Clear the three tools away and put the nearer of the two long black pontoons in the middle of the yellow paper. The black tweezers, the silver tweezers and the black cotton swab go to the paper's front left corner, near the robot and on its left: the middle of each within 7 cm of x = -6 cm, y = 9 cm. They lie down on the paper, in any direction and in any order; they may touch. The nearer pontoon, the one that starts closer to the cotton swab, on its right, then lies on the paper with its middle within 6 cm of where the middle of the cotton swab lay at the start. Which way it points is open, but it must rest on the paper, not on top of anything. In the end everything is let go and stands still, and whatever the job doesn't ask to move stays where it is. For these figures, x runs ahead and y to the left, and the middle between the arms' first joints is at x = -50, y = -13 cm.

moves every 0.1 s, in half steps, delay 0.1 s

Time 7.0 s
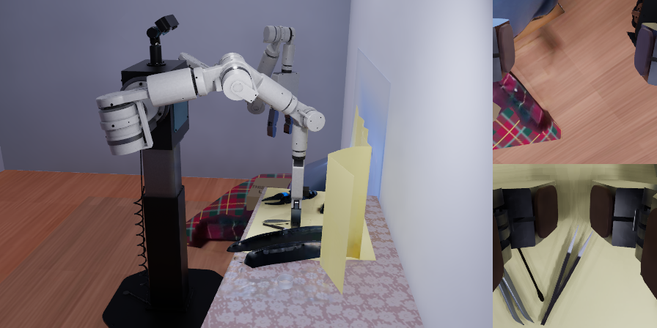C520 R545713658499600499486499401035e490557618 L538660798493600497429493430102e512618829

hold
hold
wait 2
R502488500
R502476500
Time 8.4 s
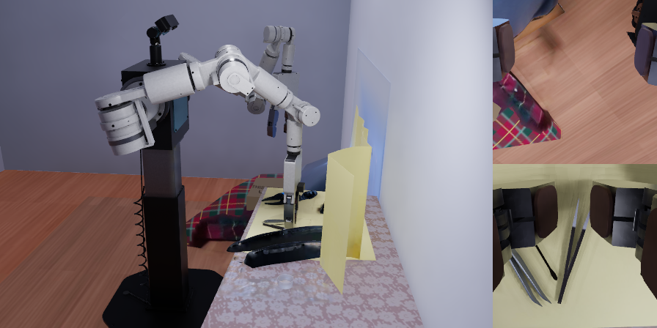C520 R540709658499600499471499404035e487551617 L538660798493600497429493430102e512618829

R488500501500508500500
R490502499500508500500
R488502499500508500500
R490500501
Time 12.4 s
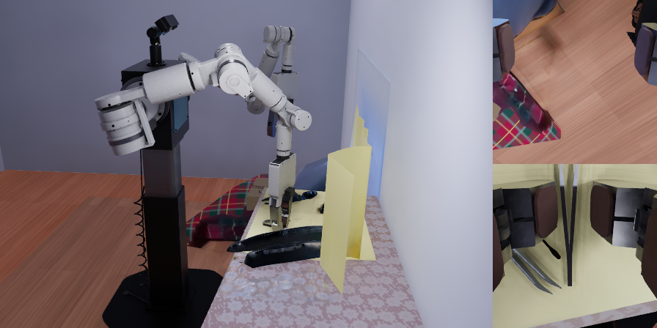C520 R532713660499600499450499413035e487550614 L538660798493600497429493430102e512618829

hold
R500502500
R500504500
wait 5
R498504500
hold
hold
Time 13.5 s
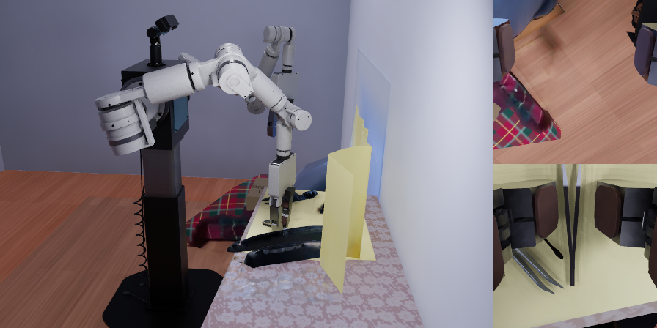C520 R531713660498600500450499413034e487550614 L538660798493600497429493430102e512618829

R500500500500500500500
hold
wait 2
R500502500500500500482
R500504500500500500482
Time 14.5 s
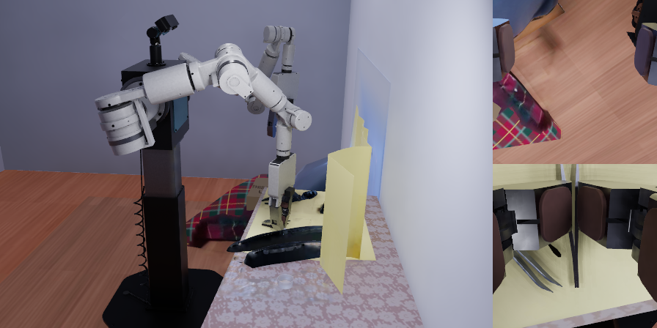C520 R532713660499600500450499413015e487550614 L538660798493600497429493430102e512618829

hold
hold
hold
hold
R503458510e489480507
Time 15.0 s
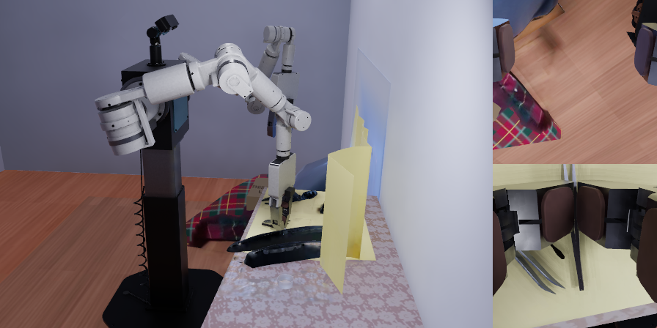C520 R532713661499600500450500413014e486549614 L538660798493600497429493430102e512618829

R505376530e463440514
R506356538e457434514
R508422523e477466508
R503484506
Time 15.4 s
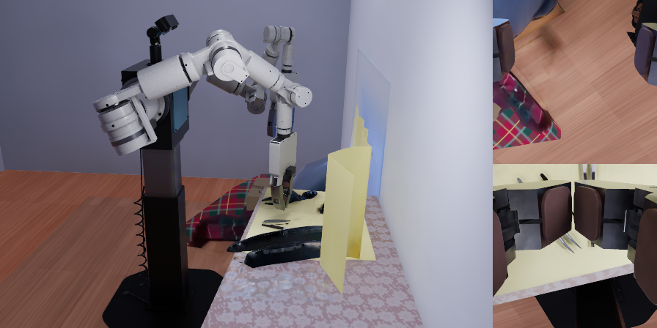C520 R532693665499600500450500413015e481541615 L538660798493600497429493430102e512618829

hold
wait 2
R499510494498498500521
R499520488498496500521
R497526486500496500507
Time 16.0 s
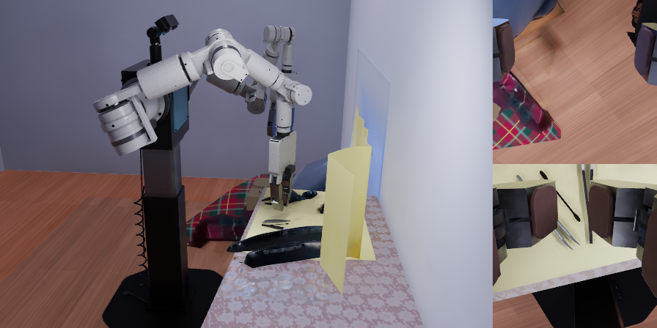C520 R532694665499600499451499413033e481540615 L538660798493600497429493430102e512618829

R497526486
R499518490
R499516492500498500507
R499518494e512514485
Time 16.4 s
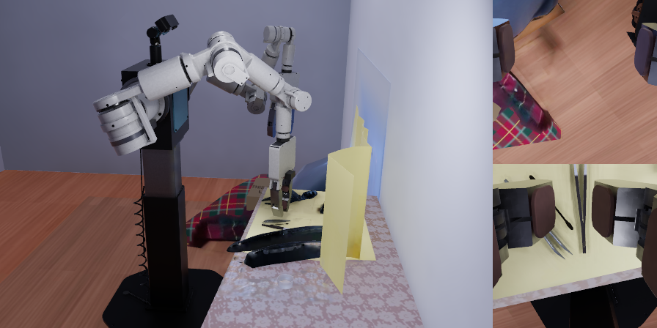C520 R532698663499600499452499412036e482542614 L538660798493600497429493430102e512618829

R497520492500496502500e514516484
R498518496500496502506
R499518494
R500516496
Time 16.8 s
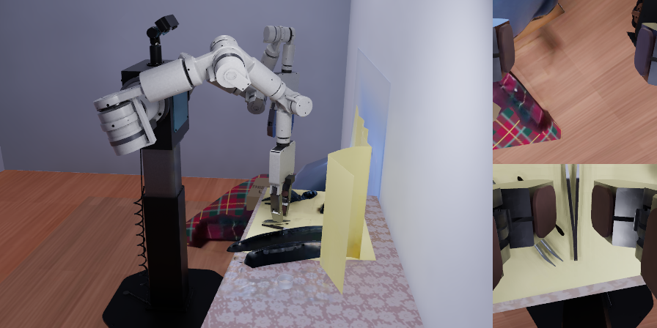C520 R532702661499600499455499411030e484545612 L538660798493600497429493430102e512618829

R500512496
R500510498500498500500
R500510498
R498510498e507510489
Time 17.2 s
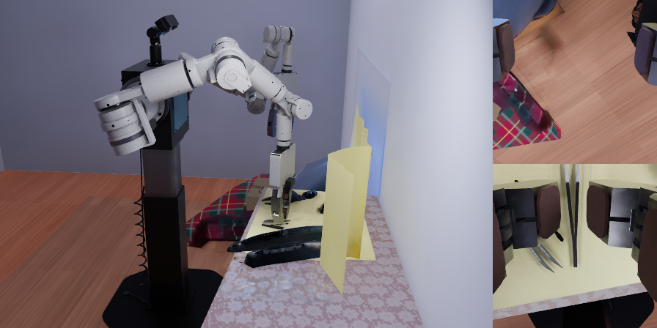C520 R532704660499600499455499411033e485546612 L538660798493600497429493430102e512618829

R498510498e509510487
R498510502502498500500
R500508500
R500506500
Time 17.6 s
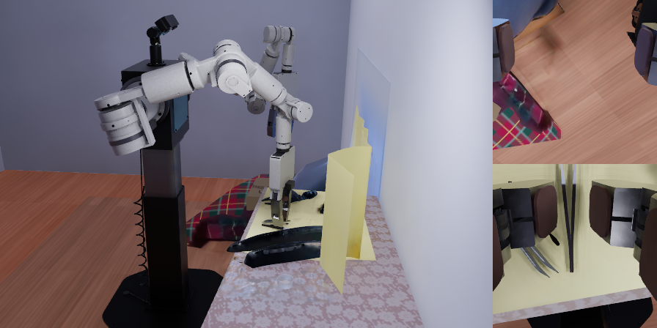C520 R532706660499600499456499410036e486547610 L538660798493600497429493430102e512618829

R500506500
R500506500
R500506500
R500506500
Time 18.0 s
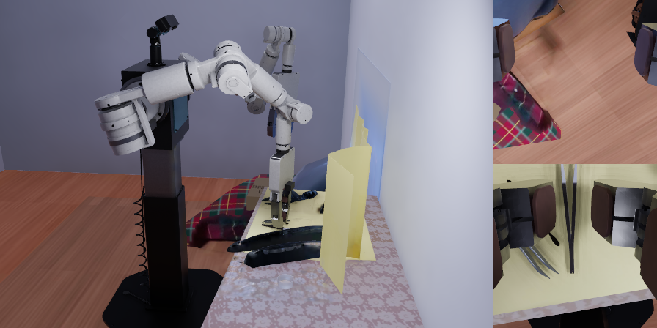C520 R531707660499600499456499410035e487548610 L538660798493600497429493430102e512618829

R500506500
R498506500500498500500
R500506498
R500504498
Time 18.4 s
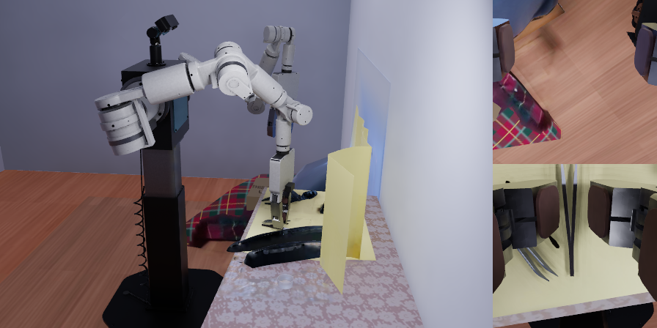C520 R531709660499600500457499410032e487549610 L538660798493600497429493430102e512618829

R500504500500498500505
R500506500
R500506500
R500504500
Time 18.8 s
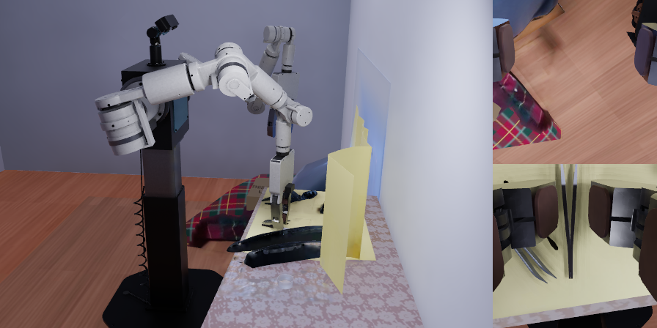C520 R531710660499600500457499409038e487550610 L538660798493600497429493430102e512618829

Re505508493
Re505508491
R500500502500500500505
hold
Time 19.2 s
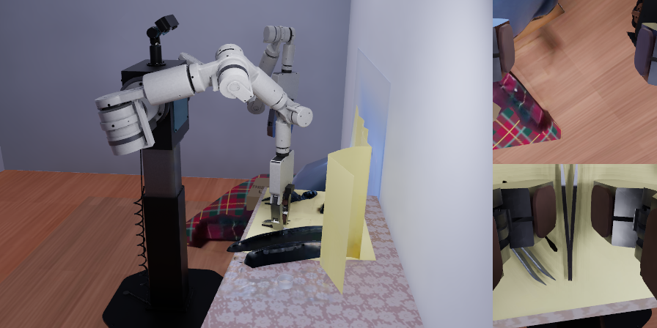C520 R531710660499600499458499409035e488550609 L538660798493600497429493430102e512618829

hold
R500500500500500500505
hold
hold
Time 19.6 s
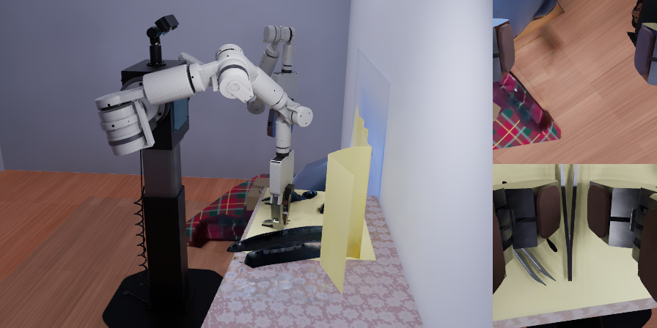C520 R531710660499600499458499409032e488550609 L538660798493600497429493430102e512618829

hold
hold
R500502500500500500505
hold
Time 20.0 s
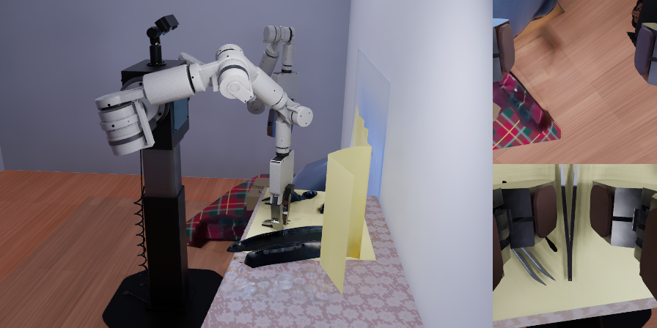C520 R531710660499600499458499409037e488550609 L538660798493600497429493430102e512618829

hold
R500500500500500500505
hold
hold
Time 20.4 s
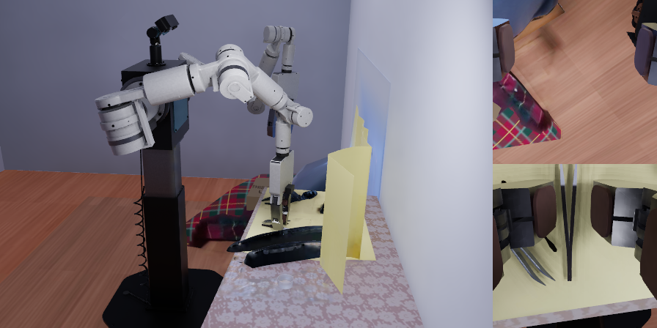C520 R531710660499600499458499409033e488550609 L538660798493600497429493430102e512618829

R500500500500500500506
hold
hold
R500500500500500500505
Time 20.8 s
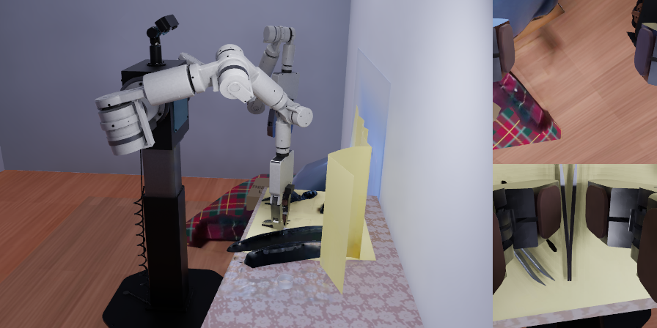C520 R531710660499600499458499409033e488550609 L538660798493600497429493430102e512618829

hold
hold
R500500500500500500505
hold
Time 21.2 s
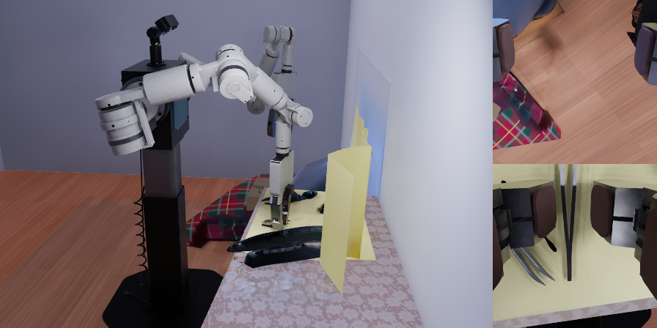C520 R531710660499600499458499409037e488550609 L538660798493600497429493430102e512618829

hold
R500500500500500500505
hold
hold
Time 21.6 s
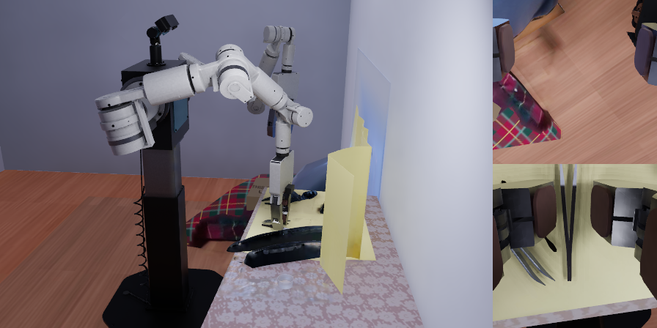C520 R531710660499600499458499409029e488550609 L538660798493600497429493430102e512618829

R500500500500500500506
hold
hold
R500500500500500500506
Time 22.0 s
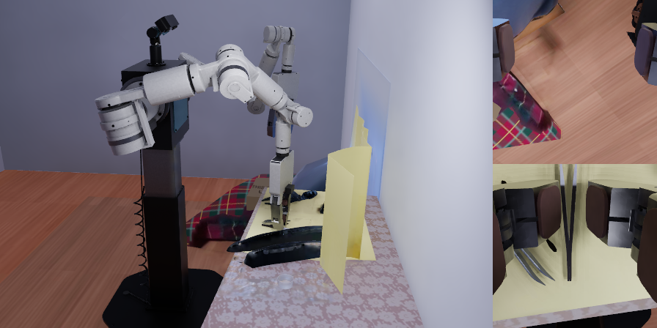C520 R531710660499600499458499409037e488550609 L538660798493600497429493430102e512618829

hold
hold
R500500500500500500505
hold
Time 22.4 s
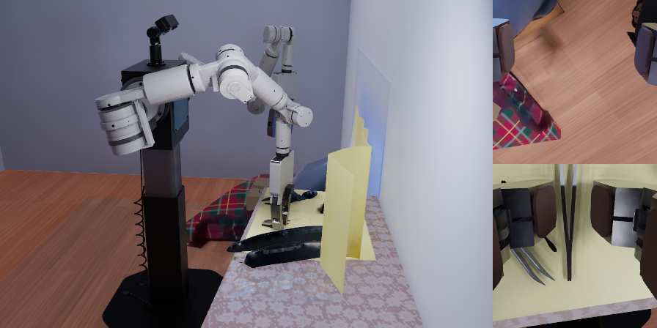C520 R531710660499600499458499409037e488550609 L538660798493600497429493430102e512618829

hold
R500500500500500500505
hold
hold
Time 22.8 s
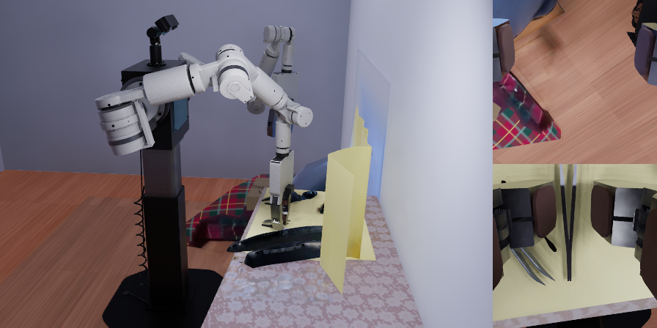C520 R531710660499600499458499409034e488550609 L538660798493600497429493430102e512618829

R500500500500500500505
hold
hold
R500500500500500500505
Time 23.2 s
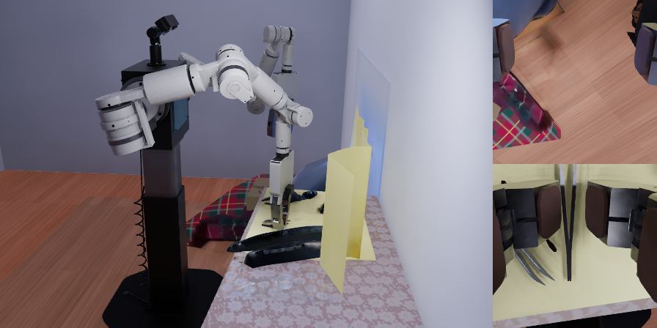C520 R531710660499600499458499409037e488550609 L538660798493600497429493430102e512618829

hold
hold
R500500500500500500506
hold
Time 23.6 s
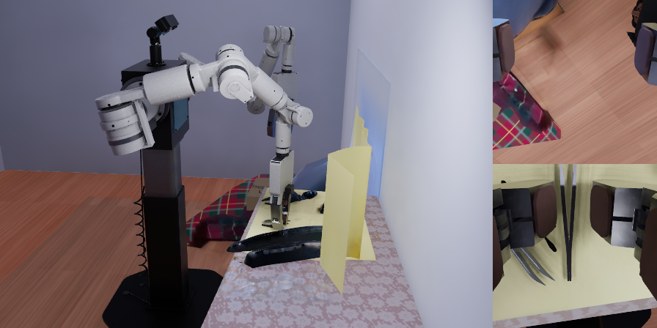C520 R531710660499600499458499409037e488550609 L538660798493600497429493430102e512618829

hold
R500500500500500500506
hold
hold
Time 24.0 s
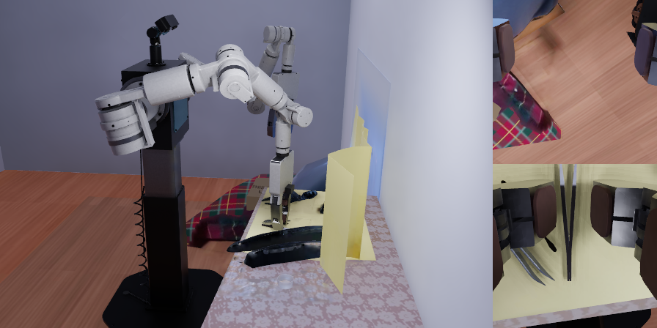C520 R531710660499600499458499409033e488550609 L538660798493600497429493430102e512618829

R500500500500500500506
hold
hold
R500500500500500500505
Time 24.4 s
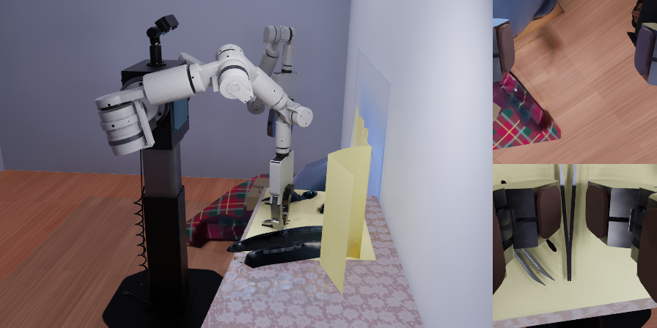C520 R531710660499600499458499409037e488550609 L538660798493600497429493430102e512618829

hold
hold
R500500500500500500505
hold
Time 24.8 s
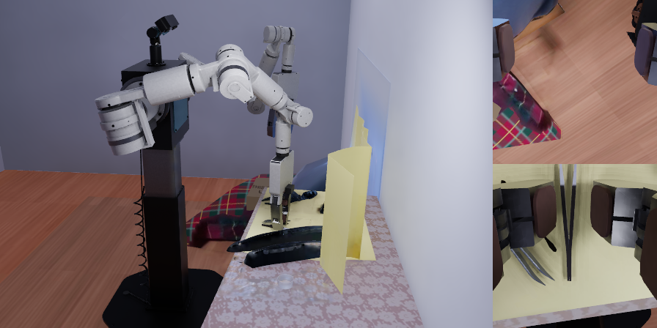C520 R531710660499600499458499409037e488550609 L538660798493600497429493430102e512618829

hold
R500500500500500500505
R500506498500500500506
R499512494
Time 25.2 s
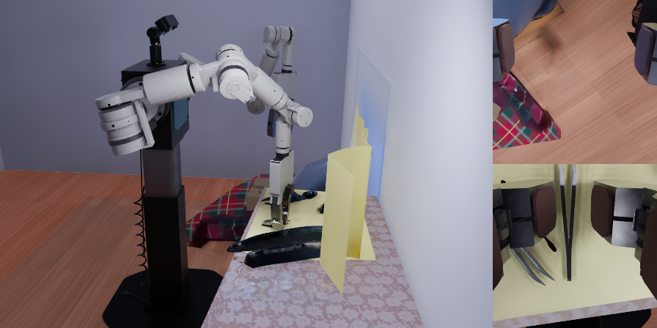C520 R531711660499600499458499409038e488551609 L538660798493600497429493430102e512618829

R498508496
R496506496
R495508494
R497506494
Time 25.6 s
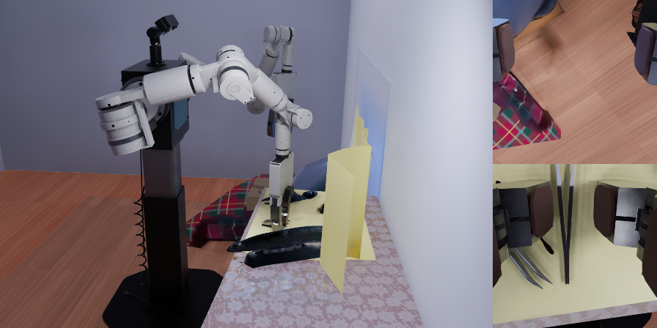C520 R531712659499600499458499409037e488551609 L538660798493600497429493430102e512618829

R497502494
R495500492500500500505
R495500490
R495500490
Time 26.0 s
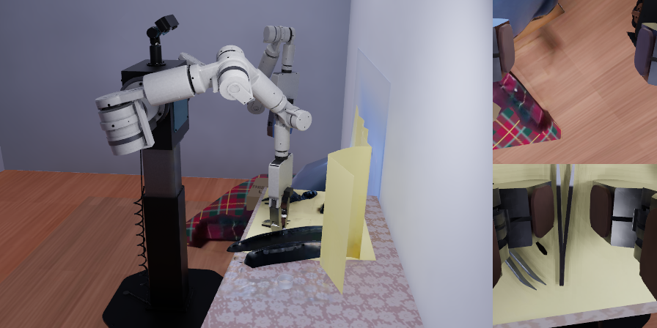C520 R530713658499600500458499409038e488551608 L538660798493600497429493430102e512618829

R497500492
R497500492
R497500494
R497500494
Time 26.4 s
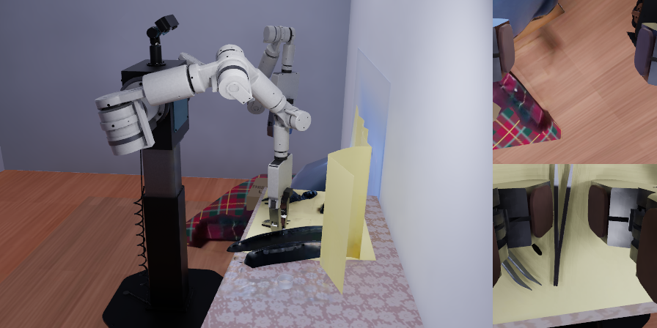C520 R530713657500600500458500409039e488550607 L538660798493600497429493430102e512618829

R497500494
R497500494
R497500494
R495500494
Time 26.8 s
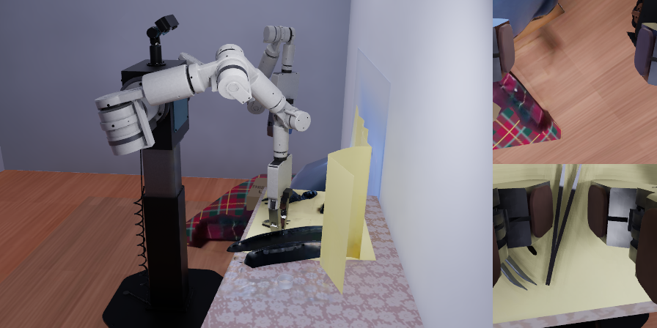C520 R529713656500600500458500409039e488550606 L538660798493600497429493430102e512618829

R495502494e503504490
R498500496e503504490
R498500498
R498500496
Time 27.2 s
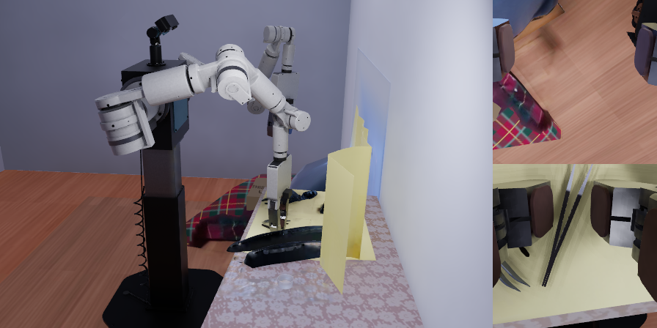C520 R529713654500600499458499409039e488550605 L538660798493600497429493430102e512618829

R498500496
R498500496
hold
hold
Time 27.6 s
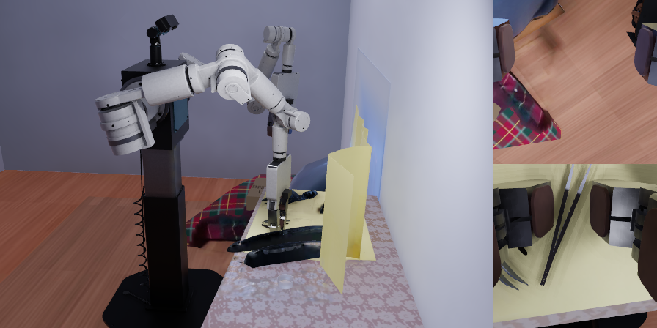C520 R529713654500600500458500409039e488550604 L538660798493600497429493430102e512618829

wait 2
R494500505500508500500
R491498509500516500500
R491498509500518500500
R491500509500516500500
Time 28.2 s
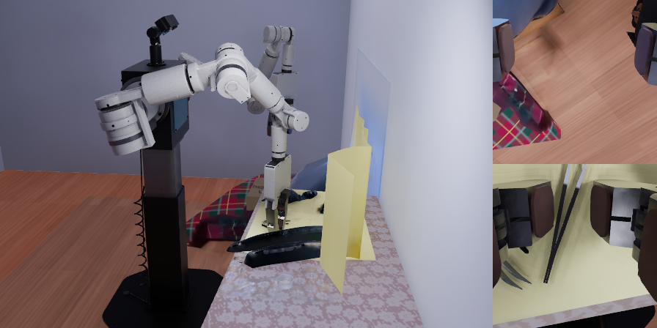C520 R527713655499600499451499413039e488549605 L538660798493600497429493430102e512618829

R493500507500510500500
R495500507500508500500
R495500507500510500500
R493500507500508500500
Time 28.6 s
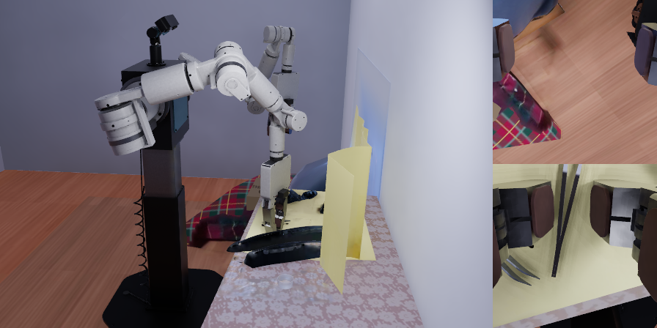C520 R526713656499600499444499417039e487548607 L538660798493600497429493430102e512618829

R494500505500508500500
R494500505500508500500
R496500504
R496500504500504500500
